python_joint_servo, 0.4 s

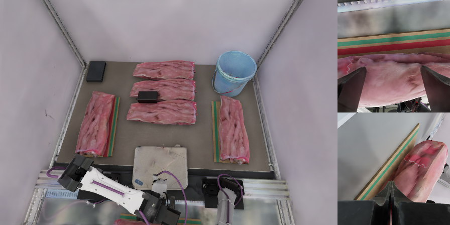R joints 156 143 112 -57 56 -14, -348 8 43, 30 76 -57, 5 58 81, 0. L joints -111 100 77 -65 -3 -107, -141 3 94, 3 -5 -100, -7 -100 5, 91. Camera -110 -48 968, 47 2 -88, 4 -100 0
right.servo_j([2.721, 2.501, 1.962, -0.991, 0.976, -0.241])
right.gripper.move(0.000)
left.servo_j([-1.939, 1.738, 1.335, -1.134, -0.055, -1.868])
left.gripper.move(0.091)

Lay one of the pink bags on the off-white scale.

right.servo_j([2.723, 2.491, 1.950, -1.028, 1.023, -0.247])
left.servo_j([-1.940, 1.738, 1.338, -1.149, -0.061, -1.872])
